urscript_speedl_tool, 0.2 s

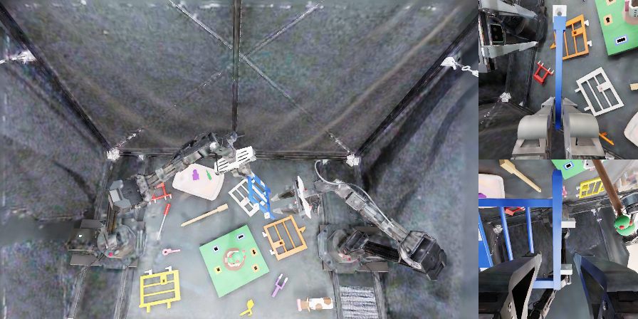R 154 950 289, -83 53 -17, 5 -23 -97, 35. L 61 927 389, 55 82 -15, -83 53 -18, 7. Camera 1249, 3 90 44, 100 -3 0

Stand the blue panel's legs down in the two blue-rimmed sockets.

speedl(in_tool([-0.011, 0.003, -0.040, 0.00, 0.00, 0.00]), a=5) # right
rq_move(114) # right
speedl(in_tool([0.034, 0.020, 0.023, -0.17, -0.01, 0.31]), a=5) # left
rq_move(255) # left
